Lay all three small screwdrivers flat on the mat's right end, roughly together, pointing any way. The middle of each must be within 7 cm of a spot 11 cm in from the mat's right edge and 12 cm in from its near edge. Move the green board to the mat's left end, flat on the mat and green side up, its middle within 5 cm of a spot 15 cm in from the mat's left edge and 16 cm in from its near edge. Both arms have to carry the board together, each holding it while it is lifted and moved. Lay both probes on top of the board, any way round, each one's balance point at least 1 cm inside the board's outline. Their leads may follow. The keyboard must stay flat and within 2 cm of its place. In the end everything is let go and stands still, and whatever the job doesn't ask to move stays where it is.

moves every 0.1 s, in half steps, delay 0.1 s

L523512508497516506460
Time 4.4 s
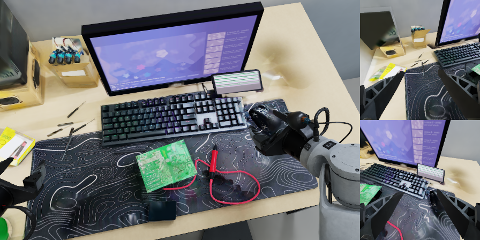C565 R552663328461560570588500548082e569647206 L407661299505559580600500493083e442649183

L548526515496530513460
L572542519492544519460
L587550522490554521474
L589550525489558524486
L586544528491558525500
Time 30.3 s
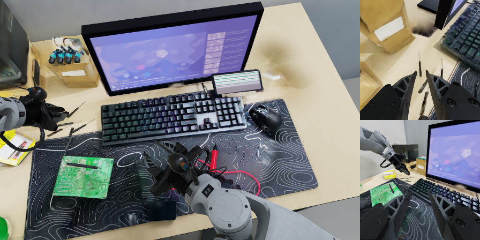C565 R483665310439537570576503564041e596637233 L410693348535582545578500437026e391611244

R568546506484536499500e512488502
R573550501485536495500e514488503
R576552494483536493500e512488502
R576554485483534493500e512488502
R576550484485532493500e512488502
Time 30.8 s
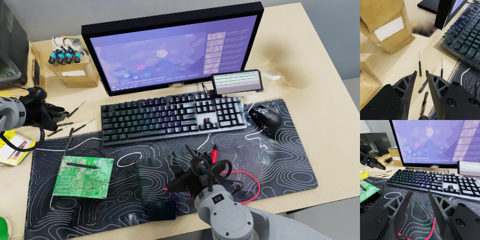C565 R502676311467550580594508534041e599634234 L410693348535582545578500437026e391611244

R573550477483528491500e512488502
R570546474484526489500e510490502
R562538473486524489500e508492501
R552532473489518492500e506492501
R541526477491514494500e506492501
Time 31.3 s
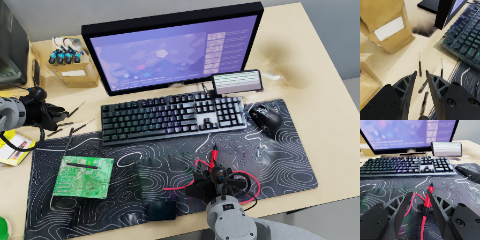C565 R518686306489561579599503512041e601632234 L410693348535582545578500437026e391611244

R532522481491512494500e504496501
R518512489495506495500e502498502
R507506495e502498502
R502502498
hold
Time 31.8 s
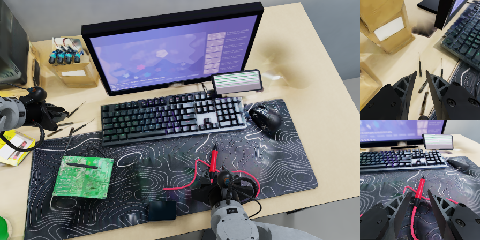C565 R523689303496564576600500506041e601632234 L410693348535582545578500437026e391611244

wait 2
R499516514 L504514509
R499532528 L509528518
R499532536 L513532517
R499526536 L514530511
R499522528 L509524506
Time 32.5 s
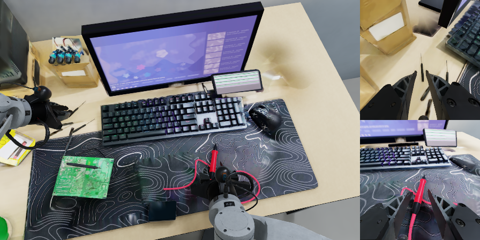C565 R523694307496565576600500506041e600633236 L411697351535582545578501438026e394613248

R500520520 L508522501
R502512511500502500460 L502514498500500500474
R501502506502502500460 L503508496498500500474
R501500504502500500473 L500502498498500500487
R502500502500500500484 L500502498500500500495
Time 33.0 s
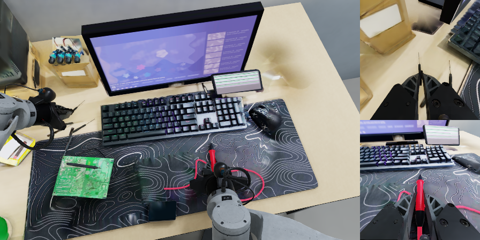C565 R523698311496564577600500505017e598635237 L412701352535582545578501438005e396615249

R502500500500500500484 L500502498500502500495
R502500500500500500484 L501502496500502500495
R500484502 L500488498
R500470502 L500474498
R500460502 L500458502
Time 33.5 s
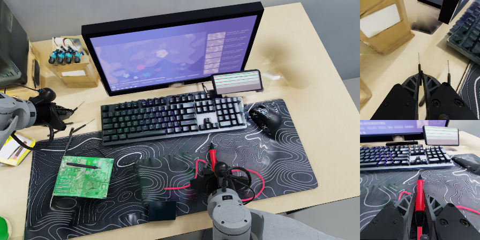C565 R523695311496564576600500505017e599635237 L413699351536582544578500437005e395614249

R500456500e506494491 L497450506
R498472500e502500488 L499464506
R498492498 L501482504
L502494502
L502496502
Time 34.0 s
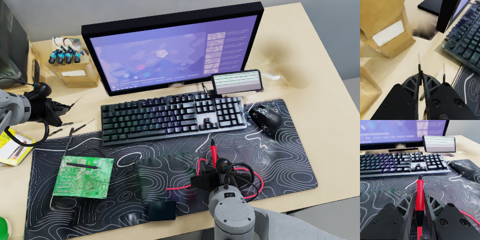C565 R523690311496564577600500505017e600633236 L412693351535582545578501437005e393612247

L500496502
L500496502
L500496502
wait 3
R474486495500482502490
R447470490502464502490
R420466483502450500490
R398470477502442502490
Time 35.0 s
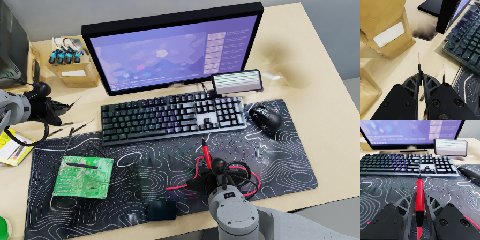C565 R515686309482564575597501523017e601631238 L412693351536582545578501437005e393612247

R390476478504446503490
R388484477504450501490
R385494475502450502490
R386498479502450502490
R388500479502448502490
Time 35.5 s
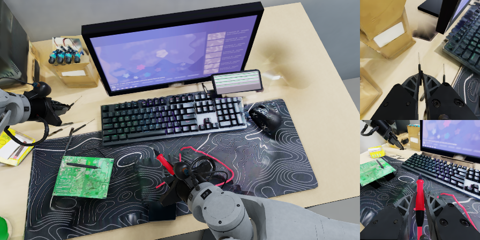C565 R483682301444562555571502570017e596634249 L412693351536582545578501437005e393612247

R386500479504446503490
R389500482504448501490
R388502481504450501490
R387500483504456501490
R388502481504458501490
